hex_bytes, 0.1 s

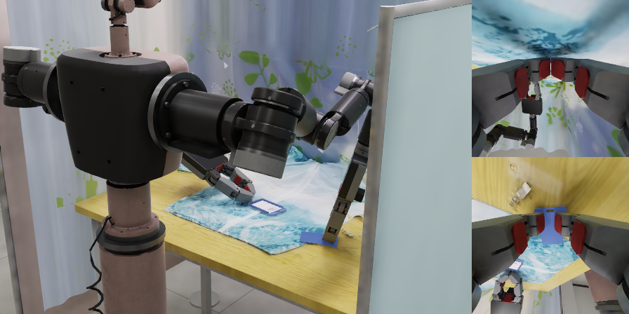R 258 738 1461, -26 96 10, -31 1 -95, 26. L 53 733 1717, 76 50 -41, 47 1 88, 3. Camera 752, 0 33 95, 100 0 0

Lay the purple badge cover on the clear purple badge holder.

8108087FF800800800C08800800800800800800F92
